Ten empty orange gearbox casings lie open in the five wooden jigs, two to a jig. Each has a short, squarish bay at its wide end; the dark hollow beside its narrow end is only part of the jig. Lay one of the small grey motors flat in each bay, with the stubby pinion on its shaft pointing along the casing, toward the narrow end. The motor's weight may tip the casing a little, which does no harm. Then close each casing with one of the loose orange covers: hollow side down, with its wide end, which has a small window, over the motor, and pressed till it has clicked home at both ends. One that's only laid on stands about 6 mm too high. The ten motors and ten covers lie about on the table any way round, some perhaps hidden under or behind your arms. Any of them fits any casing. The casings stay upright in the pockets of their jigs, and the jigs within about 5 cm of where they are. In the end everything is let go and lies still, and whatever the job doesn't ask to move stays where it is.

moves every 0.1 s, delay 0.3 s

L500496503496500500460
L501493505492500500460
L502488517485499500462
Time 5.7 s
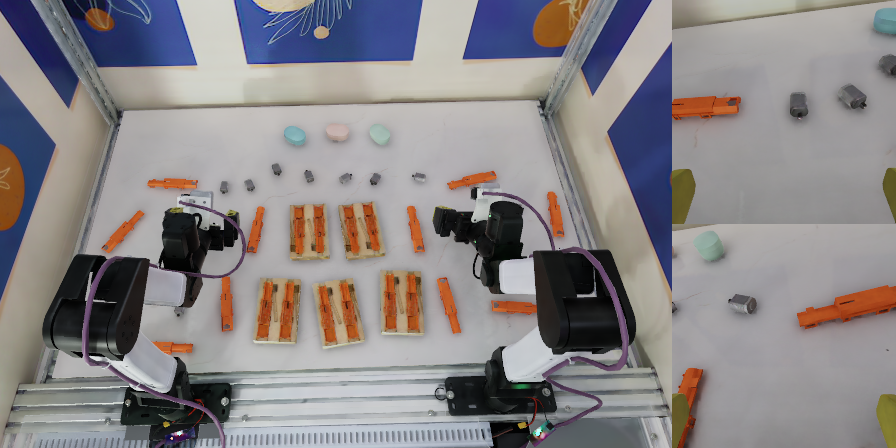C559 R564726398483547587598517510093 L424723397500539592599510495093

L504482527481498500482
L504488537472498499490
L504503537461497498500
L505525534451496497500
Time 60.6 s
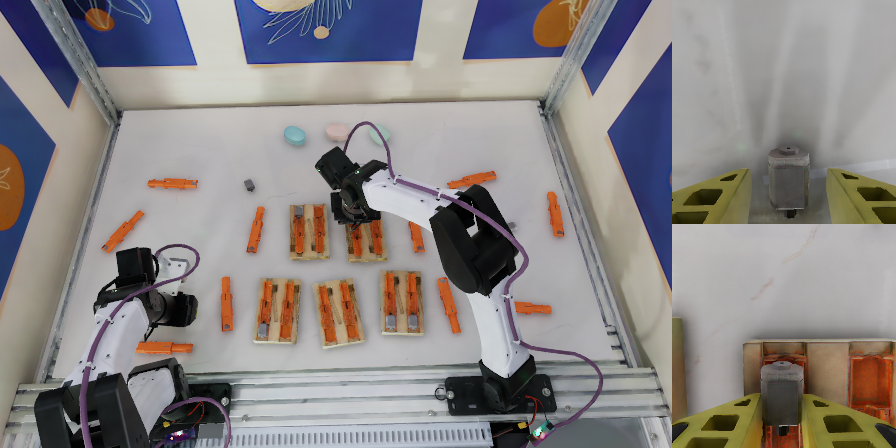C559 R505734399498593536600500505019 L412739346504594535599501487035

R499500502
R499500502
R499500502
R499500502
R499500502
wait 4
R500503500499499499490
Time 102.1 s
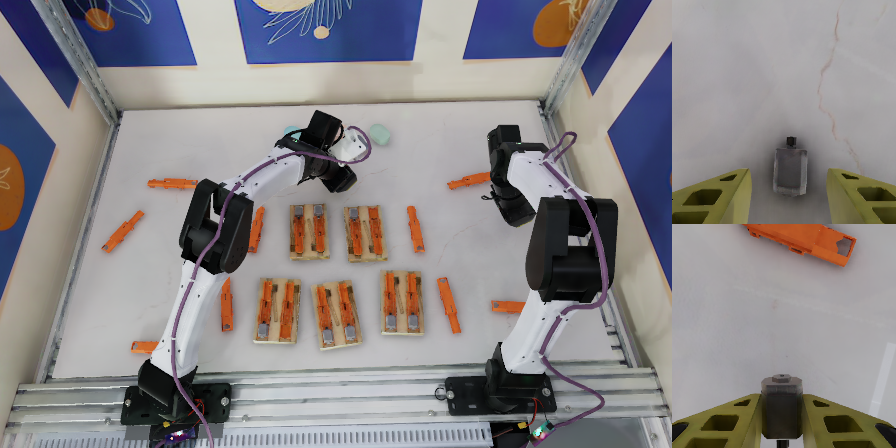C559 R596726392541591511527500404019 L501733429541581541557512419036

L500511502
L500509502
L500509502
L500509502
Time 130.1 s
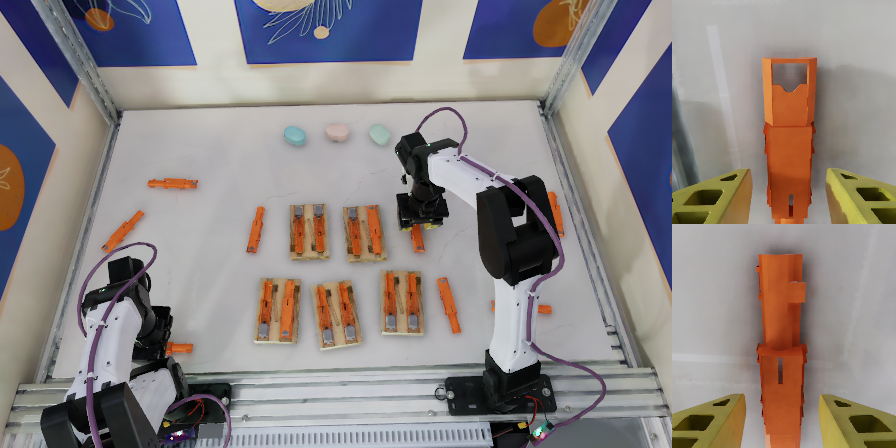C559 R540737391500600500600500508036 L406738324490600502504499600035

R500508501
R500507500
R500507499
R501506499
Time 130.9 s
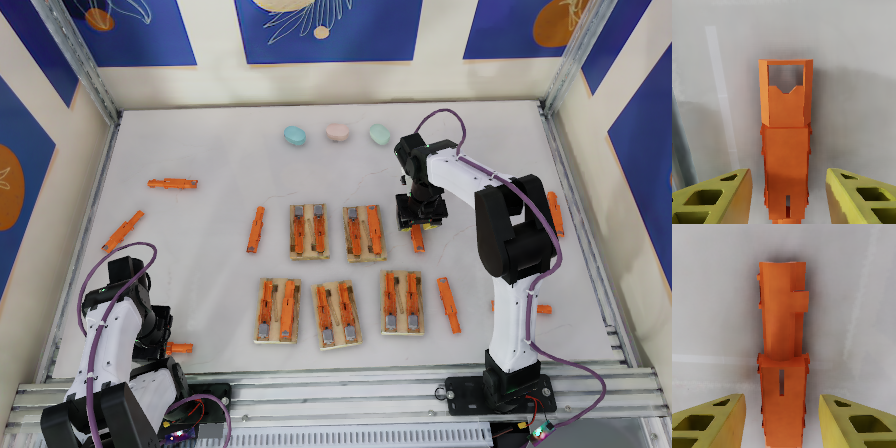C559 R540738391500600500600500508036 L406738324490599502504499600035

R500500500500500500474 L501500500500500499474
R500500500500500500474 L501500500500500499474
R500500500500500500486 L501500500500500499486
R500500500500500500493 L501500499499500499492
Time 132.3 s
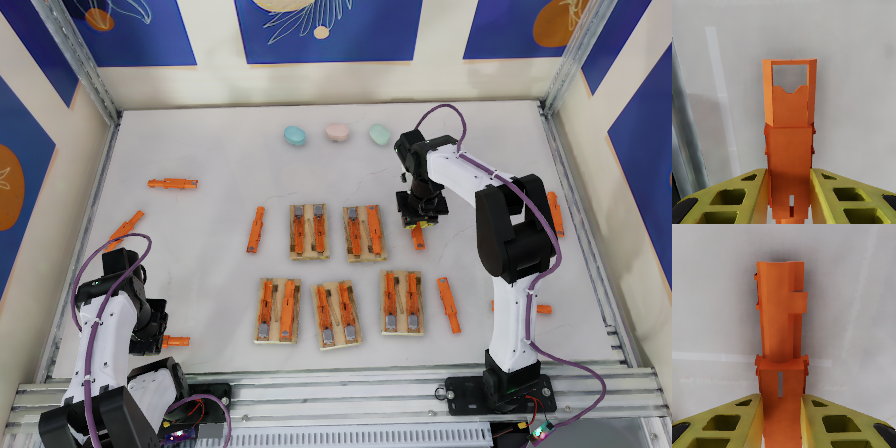C559 R540734392501600499600500508018 L406729328490599504508497600018

R448465430 L562493545497529501490
R451479425500501500490 L562494555501528501490
R453487427500503500490 L564493564506530500490
R454488430501504501490 L567491568508532498490
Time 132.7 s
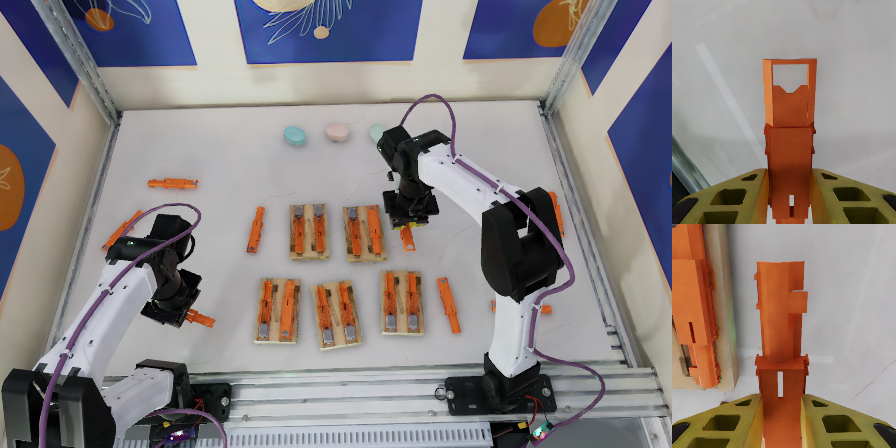C559 R527722378499600501599500515018 L425723339491600500546504588018

R456489436502505502490 L569492567507535498490
R458491442503506503490 L569493565506537498490
R468500457503507503490 L570493563505539499490
R474509469504507504490 L570494562505540499490
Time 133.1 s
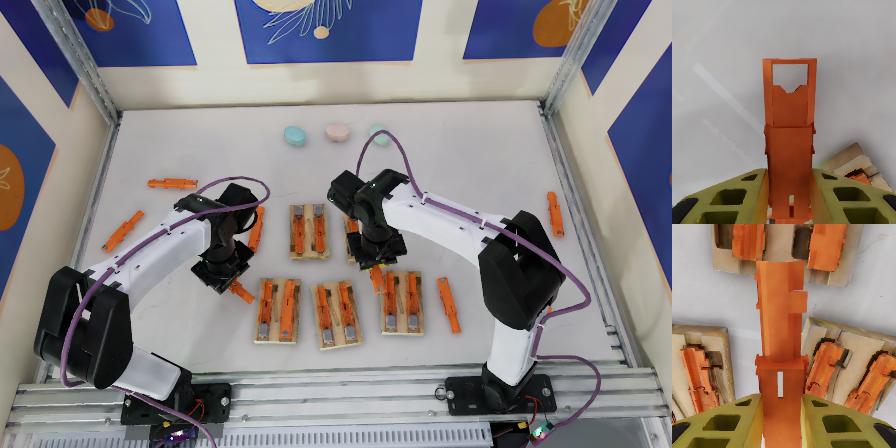C559 R510722355502600498598499520018 L446723358492600504571503570018

R485512485503507504490 L567494557504540499490
R490512495503505504490 L563495550502539500490
R493510500503504504490 L552497538500535501490
R494509500503503503490 L543500527498531502490
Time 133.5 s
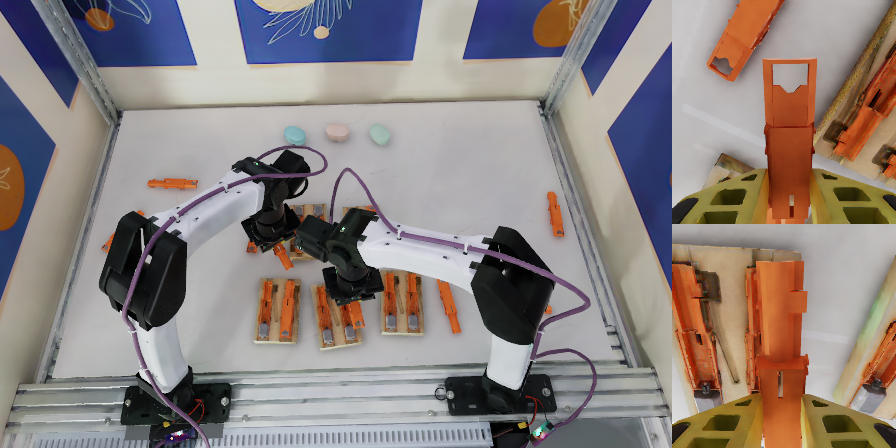C559 R502727342502600499598498518018 L469723380497599512592498540018

R495507500502502502490 L525507509496523503490
R495505500502502502490 L513513499495515503490
R495502499 L505515491495510502490
R497501498 L504514492496507501490
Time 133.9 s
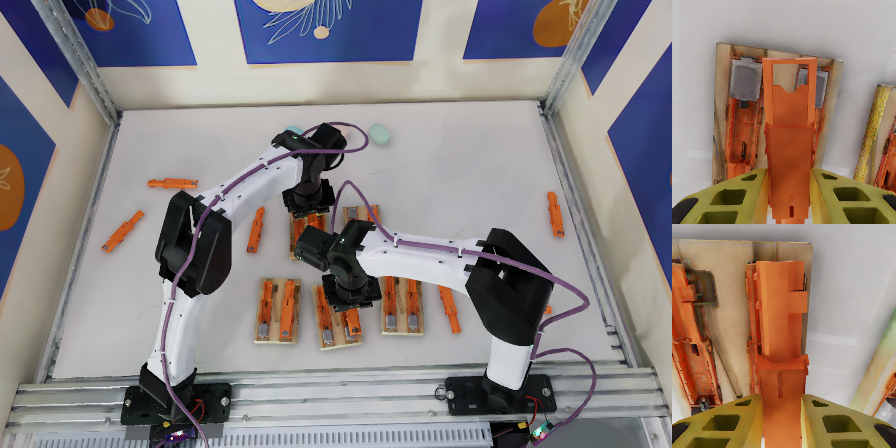C559 R502730342500600500599500515018 L484724395502599516599496513018

R497499498 L504513492497505501490
R498499498 L505512494498504500490
R498499498 L507509496499504499490
R498499497 L508506498499504499490
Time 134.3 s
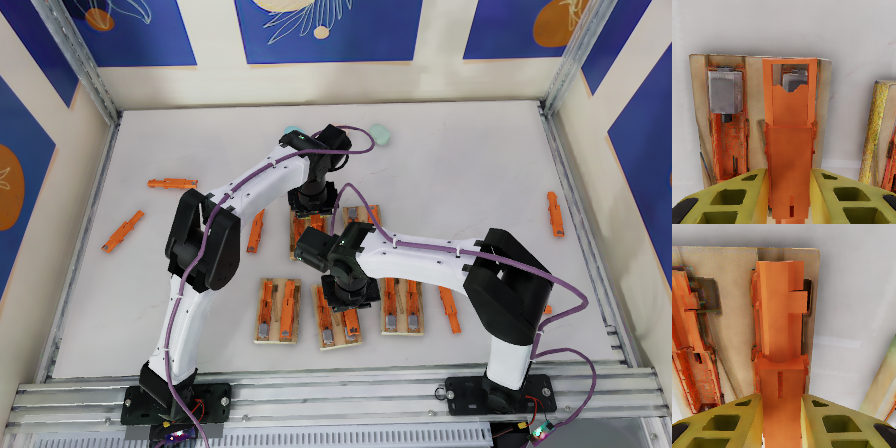C559 R501731342498600501599501515018 L483727394500599512600499507018

R499499497 L508504499500504499490
R499499498 L509504499500503499490
L508504499500503499490
L508503499500503499490
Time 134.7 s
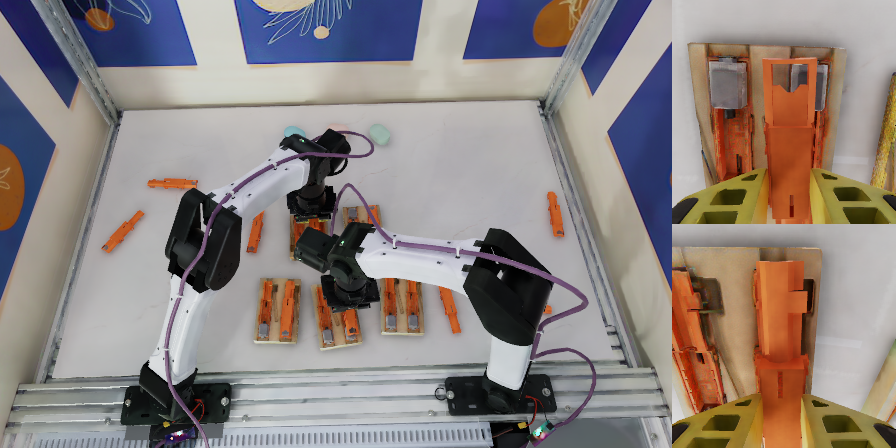C559 R500731342498600501599502514018 L483729393499599511600500507018

L507503499500503499490
L506503499
L503501500
hold
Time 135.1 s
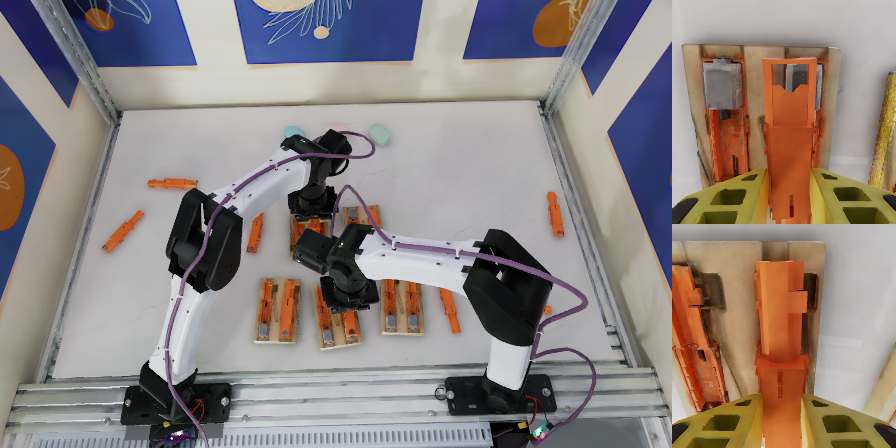C559 R500731342498600501599502514018 L484729393499599512600500505018

hold
hold
hold
R498500499 L501503501
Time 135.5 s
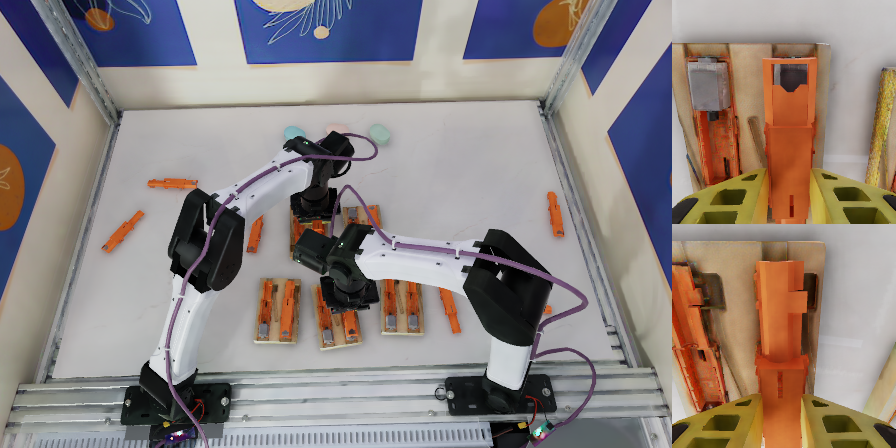C559 R500731342498600501599502514018 L485730393500599512600500504018

R496500498 L503506501500501500490
R496501499 L503508500
R497502500 L502510499498501501490
R499505501500500499490 L500511498
R500507501 L499513497497500502490
R501510501499500497490 L498512498497500502490
R502512500498500496490 L498513497497500503490
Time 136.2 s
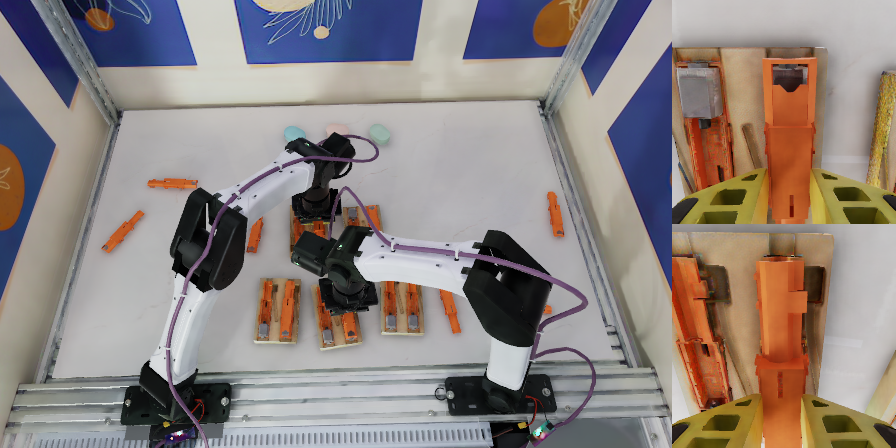C559 R500731341498600501599502515018 L485732393500599510600499503018

R502513500498500496490 L498515497497500503490
R502511500498500496490 L498514497497500503490
R502511499498500496490 L498514497497500503490
R503512499498500496490 L498514497497500503490
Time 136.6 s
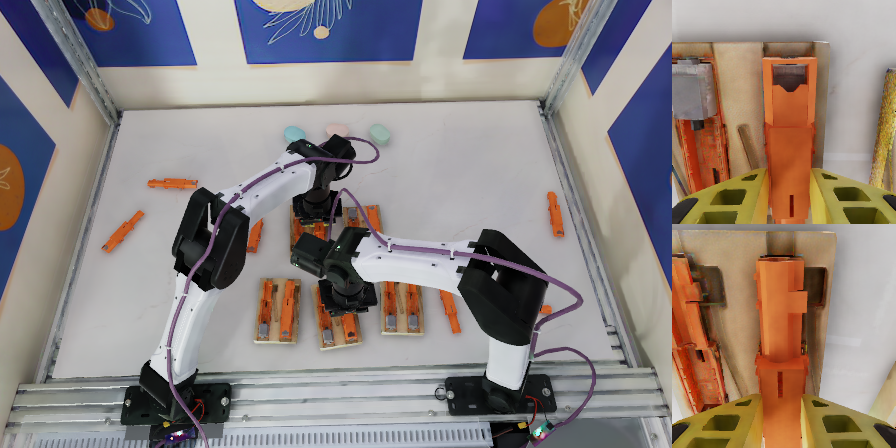C559 R500733341500600500599500515018 L485733393500599510600500503018

R503511499498500496490 L498514497497500502490
R503511499498500496490 L498514497497500502490
R503510499498500496490 L498514497497500503490
R503507499498500497490 L498513497497500503490
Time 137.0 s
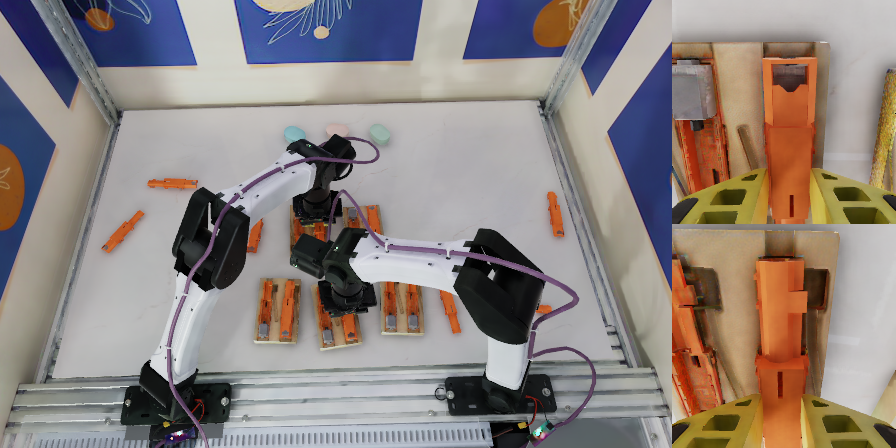C559 R500734341500600500599500515018 L485733393500599510600500503018

R503507499498500497490 L498509497
R503507499499500497490 L498509497
R503507499499500497490 L498509497
R503507499499500497490 L498509497
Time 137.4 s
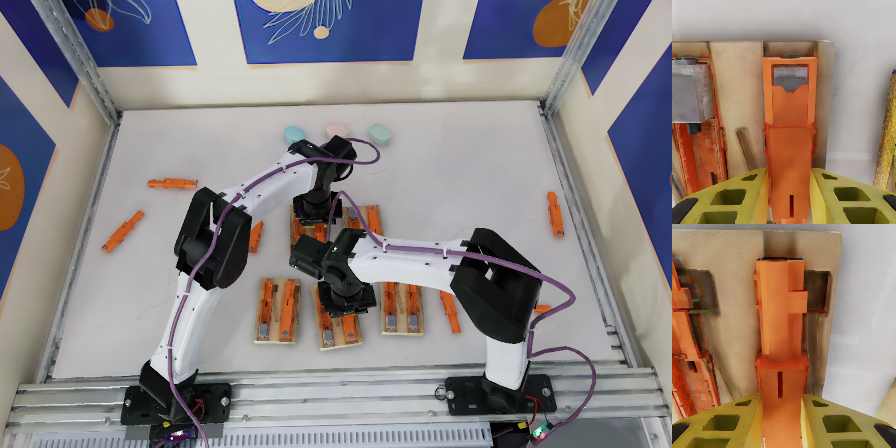C559 R500735341501600499599499515018 L485734393499600509600500503018

R503506499499500497490 L498509498
R503506499499500497490 L498509498
R503506499499500497490 L498509498
R503507499499500497490 L498509498
R503507499499500497490 L498509498
R503507499499500497490 L498509498
R501502500499500499519 L499504499499500501519
R500498500500500501519 L500498500500500500519
R499494501501500502515 L501494500501500499514
R497487501502500504500 L501486501503500498500
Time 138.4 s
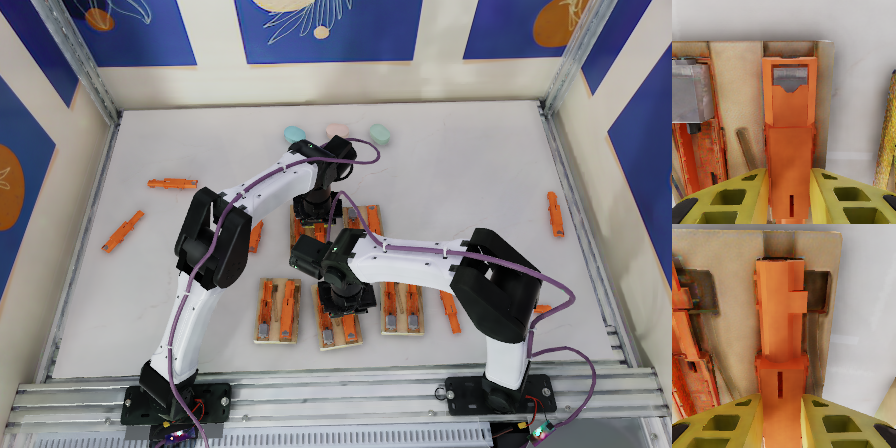C559 R500735341501600499599499515021 L485734393499600509600501503021

R497476501502500504500 L501475501503500498500
R497465502502500504500 L501463501503500498500
R507450502502509504500 L488454506502508499500
R516437502503518504500 L473447510501517501500
R544443502503531503500 L446456515499528503500
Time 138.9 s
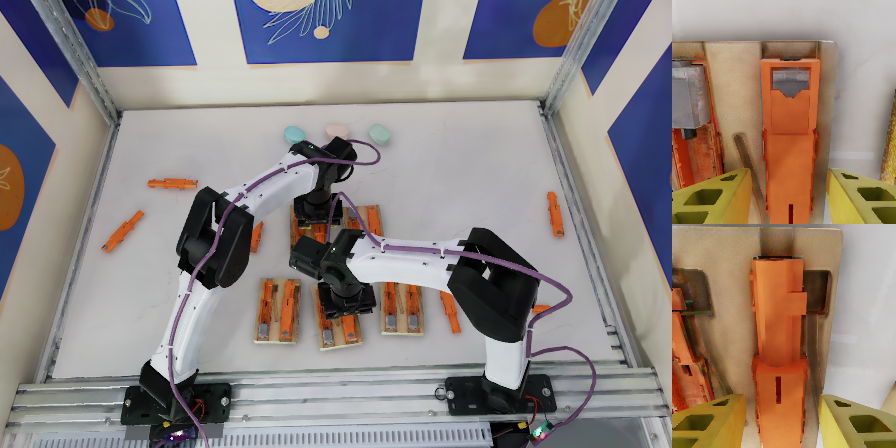C559 R500735340503600498599498515036 L486734393499600509600501503035

R568455502502540502500 L423464521499535505500
R589473503500548500500 L409469525500541506500
R598486500498550498500 L408469524501546506500
R595491499498550498500 L412466522503550506500
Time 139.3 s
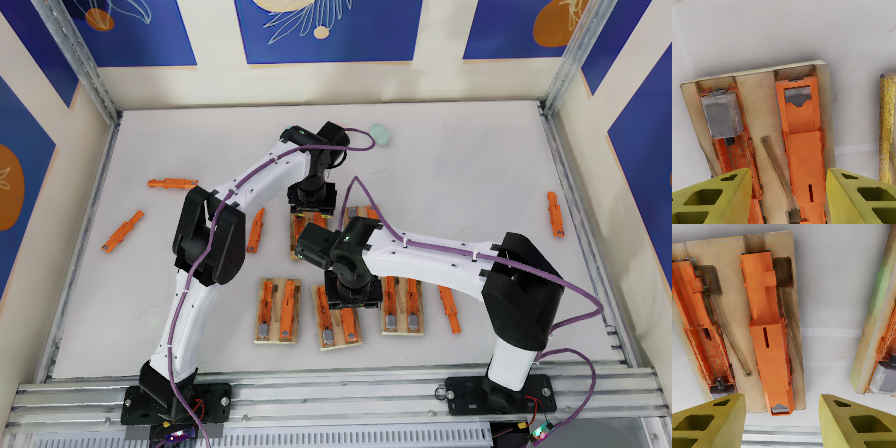C559 R507721342497600502600503493036 L476728399499600508598503482035

R592492498499549499500 L416464522505553505500
R590492497500548499500 L416464523506554505500
R590493495499547499500 L415464526508554505500
R589495494499546499500 L416464530510553505500
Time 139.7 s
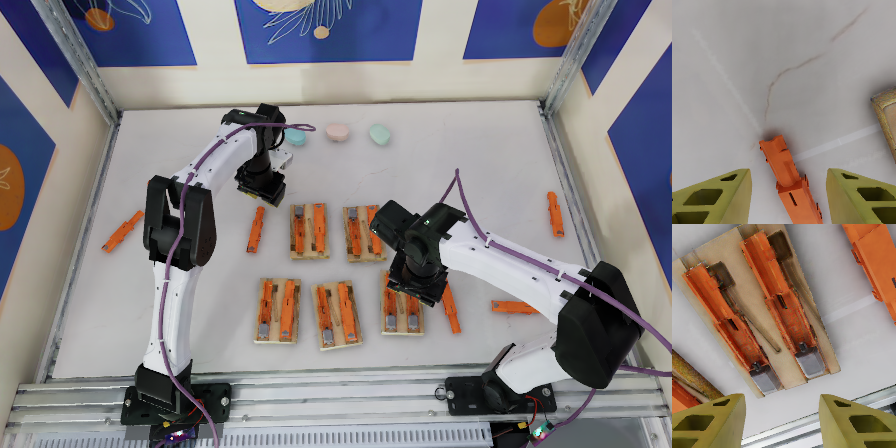C559 R539719344499600501582501443036 L448730410497600505583505445035

R588496492498544499500 L417464535512553505500
R580505491498539500500 L423472535513552505500
R572513491499534500500 L428485532511550505500
R549526493500527500500 L445500523508544504500
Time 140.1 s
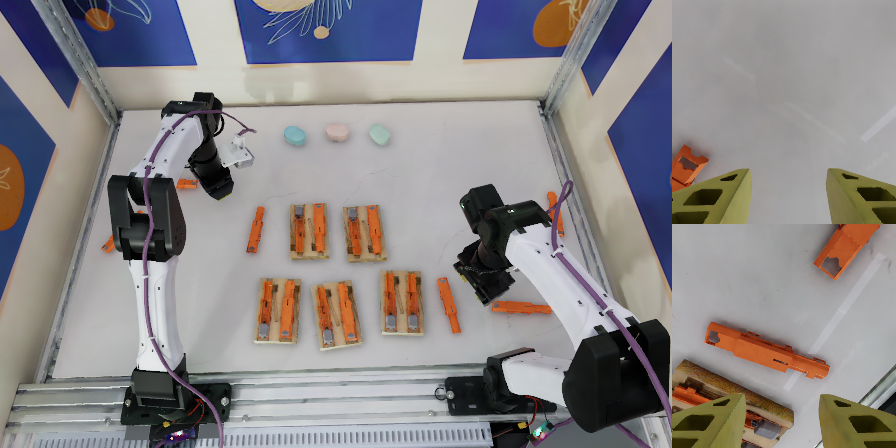C559 R566718346500600501543501410036 L423727417496600508554509416035

R531535500501523500500 L459507521508539502500
R514532505503513499500 L480506514507528501500
R509525509505509498500 L493502512506519499500
R507516510507505497500 L501498510506511499500
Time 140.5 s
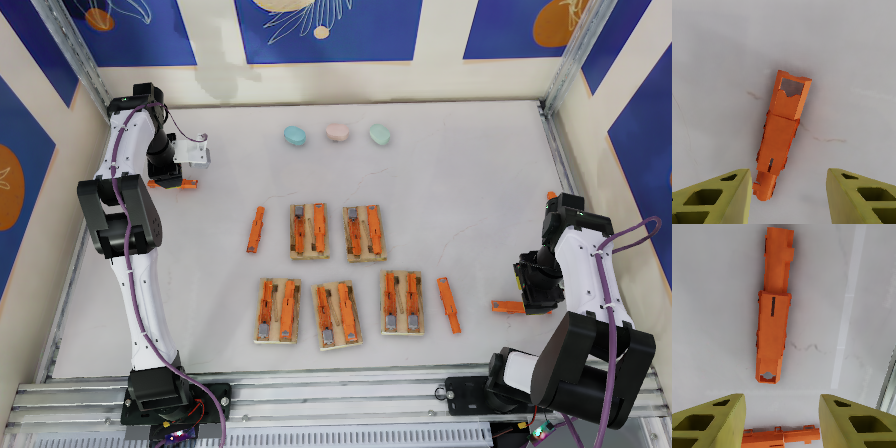C559 R588724342499600496501496400036 L399728425497599515514516402035

R506512509506504498500 L502498506505506498500
R506508507505503498500 L502498503504503498500
R505506505504503499500 L501496502503501498500
R504503504503503499500 L501492503504501498500
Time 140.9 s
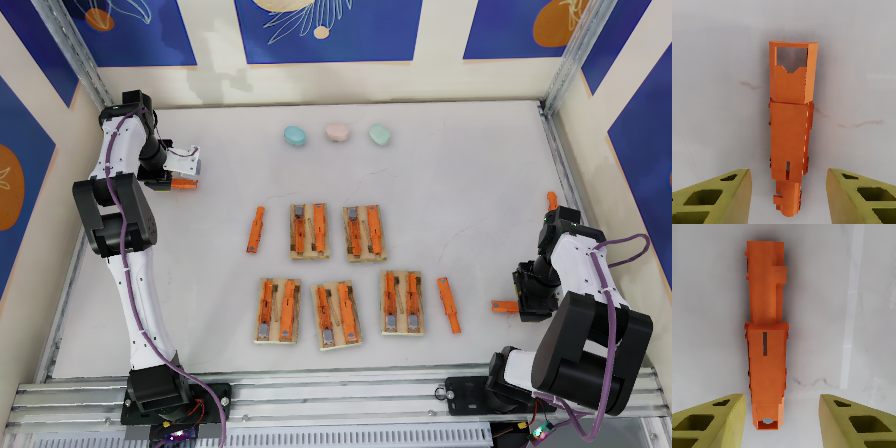C559 R589733342499600496495496400036 L395733427500598518496518402035

R504501503503503499500 L501490503504500498500
R503500502502502499500 L501489502503500498500
R503499501 L501488501503500499500
R503499500 L500487501503500499500
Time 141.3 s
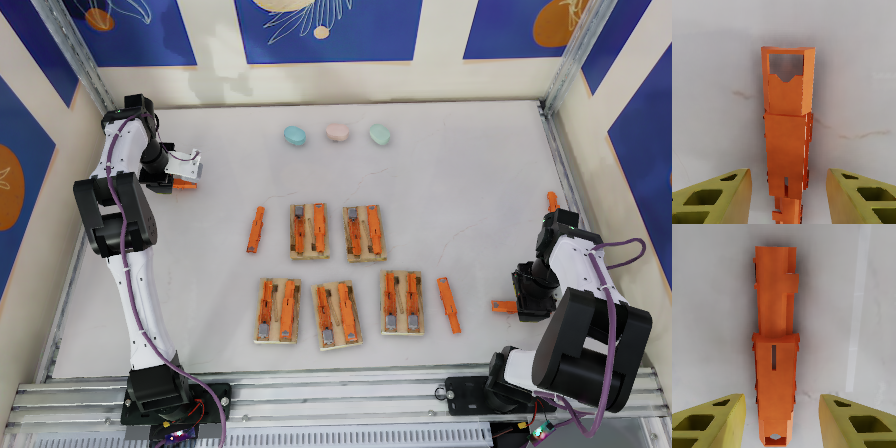C559 R590735343500600498494498400036 L396736427500598518494518402035

R502499500 L500488501503500499500
R502499500 L500487501503500499500
R502499500 L500487501
R502498501 L500487501
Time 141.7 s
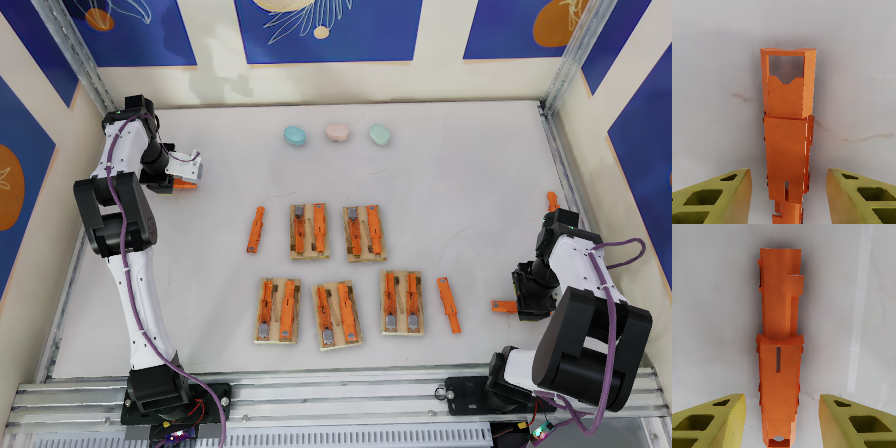C559 R590735344500600499494499400036 L396736427501598518494518402035

R501498501 L500487502
L499486502
L499486503
L499488503
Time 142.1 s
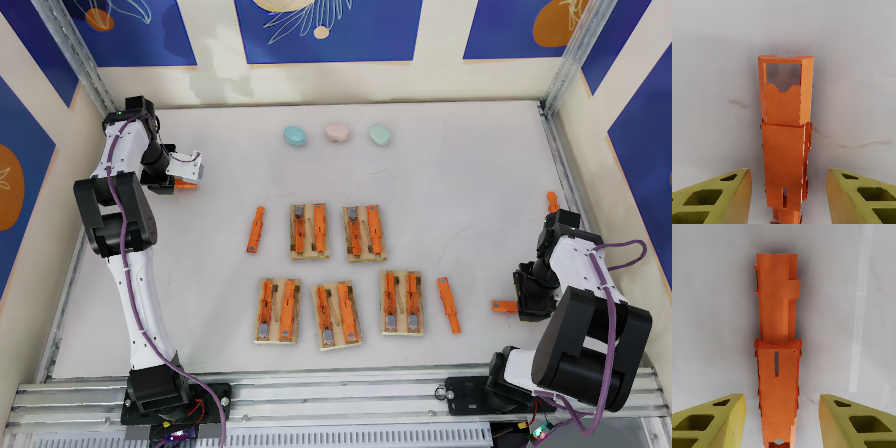C559 R591735344500600499492499400036 L396737427502598517494517402035

L500493502
hold
hold
hold
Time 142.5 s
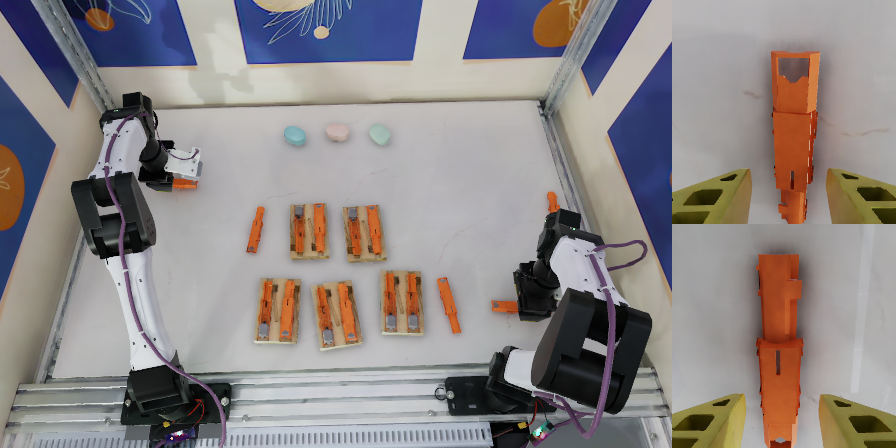C559 R591735344500600500492500400036 L396733428501598520494520402035

hold
R501503500 L499505501
R501506501 L499508501
R502508501 L499511500
R502508501 L500512499
R502509500 L500515497
R501510500 L500515498
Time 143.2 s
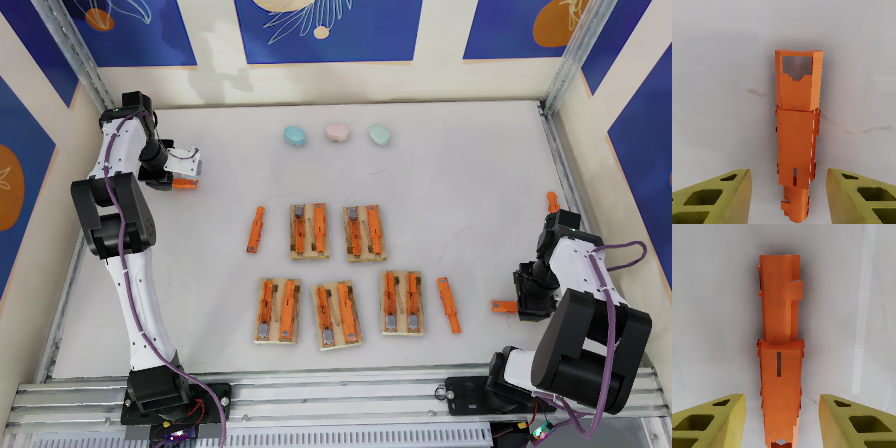C559 R591735344500600500492500400036 L396733428501598521494521402035

R501510499 L500515498
R501509499 L500512499
R501507499 L501511498
R501505499 L501510497
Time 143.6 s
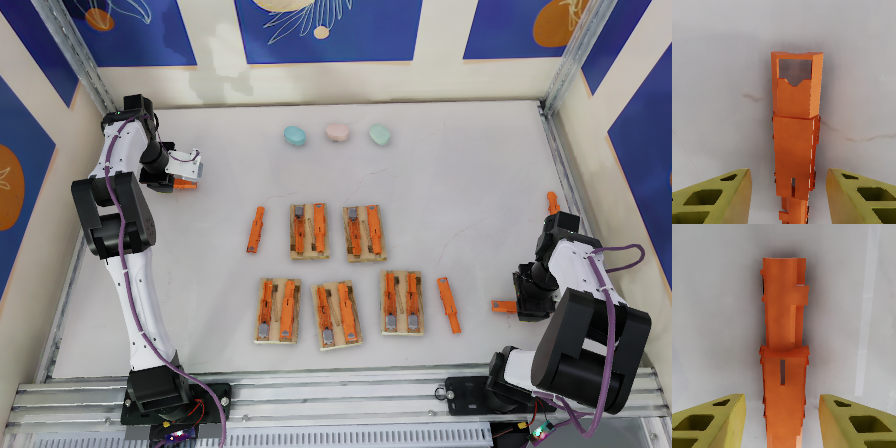C559 R591737344501600501492501400036 L396735428501598521494521402035

R500505498 L501510497
R500505498 L500509497
R500504498 L500508497
R500502499 L500508497
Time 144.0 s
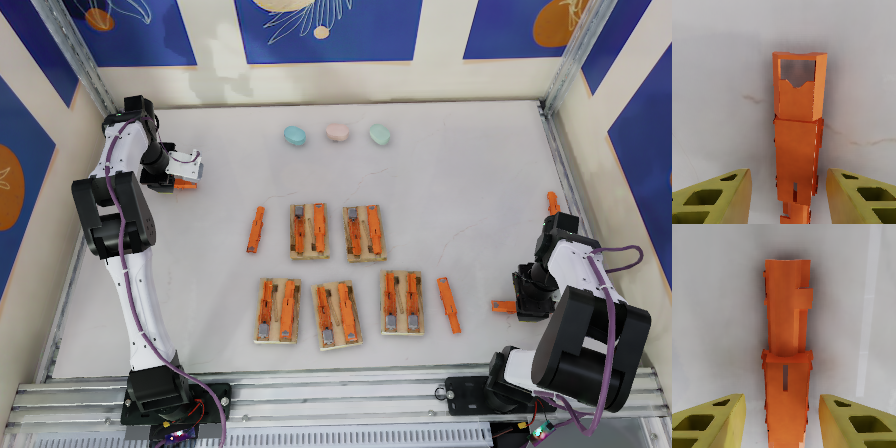C559 R591738345501600502492502400036 L396736428501598522494522403035

L501507497
L500506498
L500505499
L500504499
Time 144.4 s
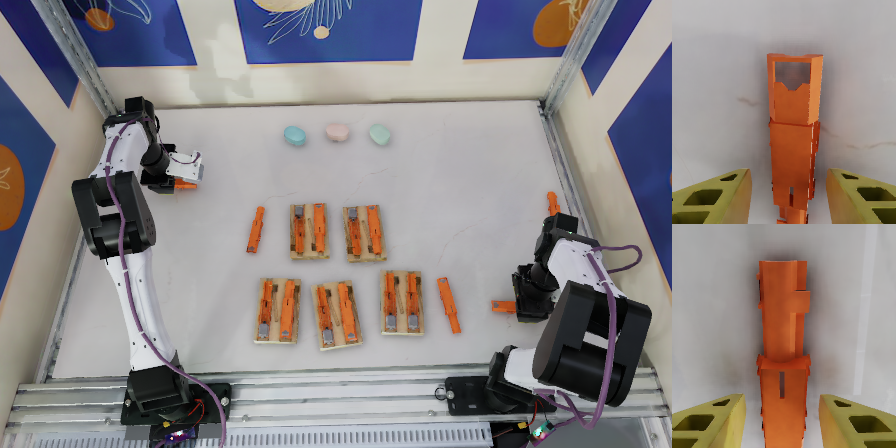C559 R591739344500600500492500400036 L396737428501598521494521402035

L500503500
L500503499
L500503499
L500503499
L500503499
L500503500
L500503499
L500502499
L500503500
L500503500
R500500499500500500474 L500502500499500499474
R500500499500500500474 L500502500499500499474
R500500500500500500486 L500502500499500500486
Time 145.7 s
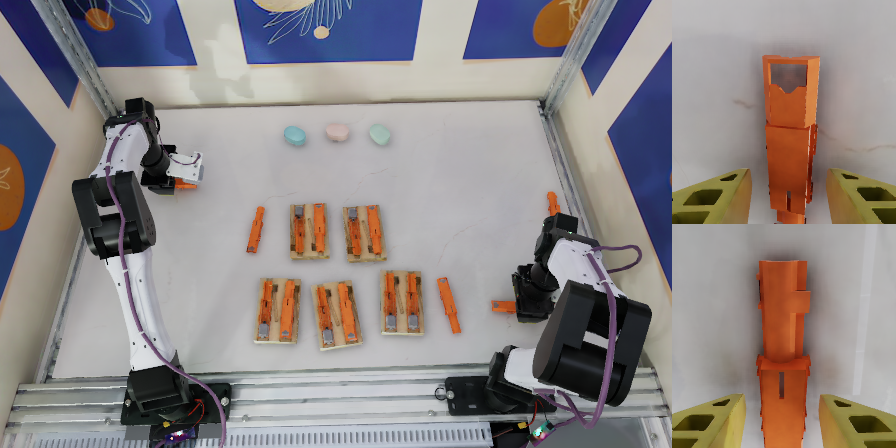C559 R591739344500600500492500400036 L396737428501598521494521402035

R500500500500500500493 L500503500499500500491
R500500499500500500493 L500502500499500500491
R500500499500500500493 L500502500499500500491
R500494500 L500495499
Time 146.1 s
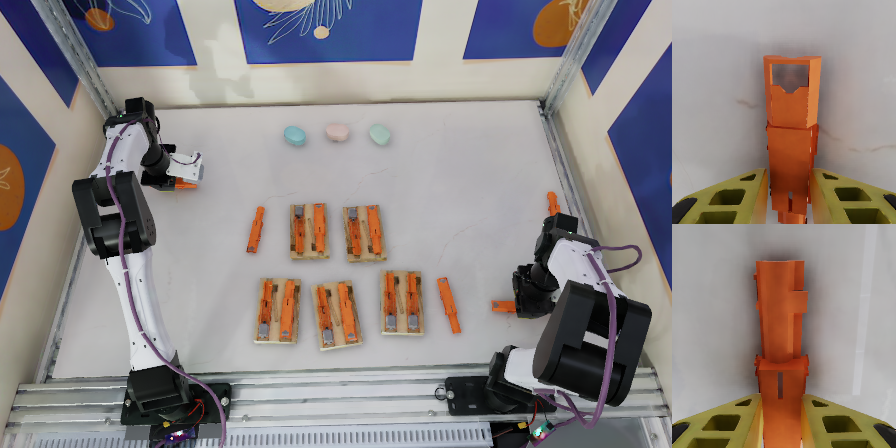C559 R591739344500600500492500400018 L396737428501598521493521403019

R500487500 L501488498
R500473500500499500490 L501473497500497500490
R500458501500497500490 L502458496501495500490
R485447504502483499490 L517447489500483500490
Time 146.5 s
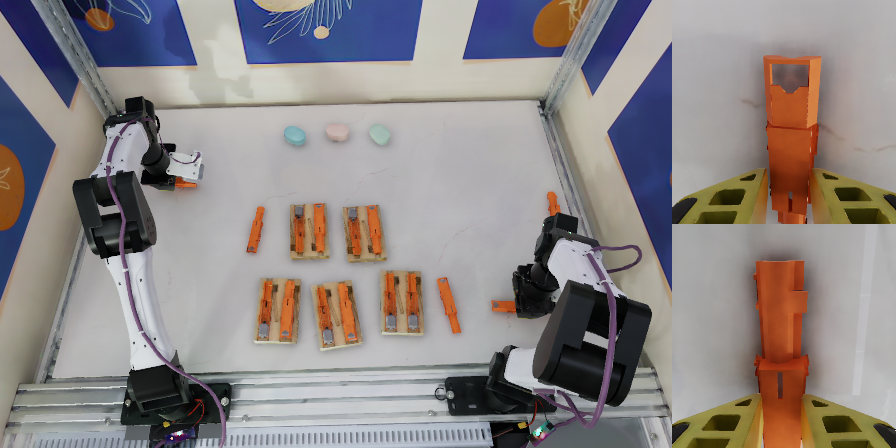C559 R591739344500600500492500400018 L396737429501598521493521403019

R468445501501469500490 L533441481499471499490
R441460496499456500490 L556448468495459499490
R426473494498449500490 L574450462493452499490
R419485493498448500490 L579457456494447499490
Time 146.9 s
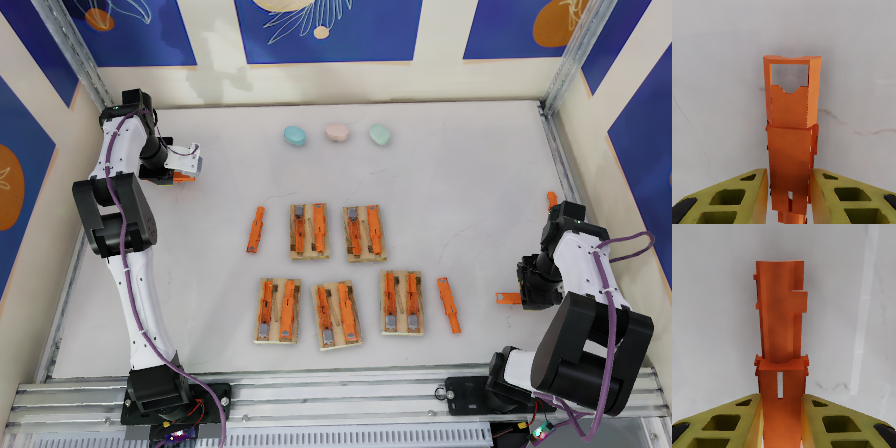C559 R588727347501600503505502400018 L399732428501598519504519402019

R420488497500449500490 L576469451494443499490
R420489503502450500490 L570476449494440499490
R419491506502450500490 L567476452496438499490
R421494509503452501490 L567474455498438499490
